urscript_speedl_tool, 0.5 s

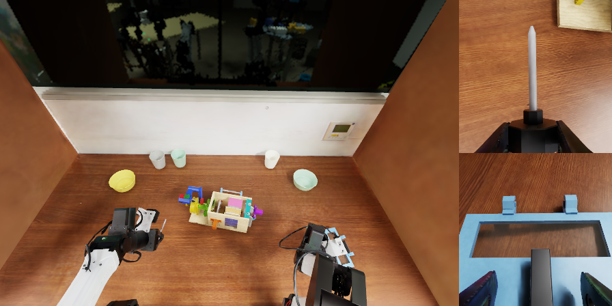R 419 836 283, 77 56 29, 23 18 -96, 54. L -244 774 300, 31 84 44, 95 -26 -17, 30. Camera 886, 2 73 69, 100 -3 0

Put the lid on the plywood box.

speedl(in_tool([0.004, -0.004, 0.028, 0.01, 0.01, 0.00]), a=5) # right
rq_move(110) # right
speedl(in_tool([0.000, 0.000, 0.000, 0.00, 0.00, 0.00]), a=5) # left
rq_move(189) # left
